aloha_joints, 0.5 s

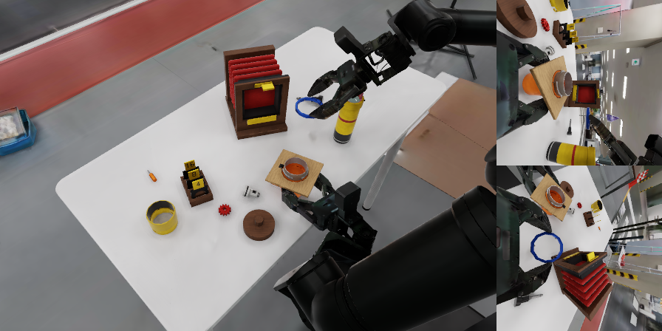R joints -34 -51 46 -115 -61 48 -8, 488 -101 137, 52 48 -70, 67 -74 -1, 78. L joints 151 149 79 -77 32 -42 65, 398 55 46, 97 -20 -12, -20 -98 0, 62. Camera 73 535 789, 45 -44 -77, -70 -71 0
[2.644, 2.607, 1.379, -1.342, 0.566, -0.730, 1.140, 0.67, -0.585, -0.882, 0.798, -2.001, -1.066, 0.846, -0.141, 0.84]

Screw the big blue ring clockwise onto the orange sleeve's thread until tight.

[2.644, 2.607, 1.379, -1.341, 0.566, -0.730, 1.140, 0.22, -0.634, -0.874, 0.860, -2.089, -1.020, 0.882, -0.063, 0.40]
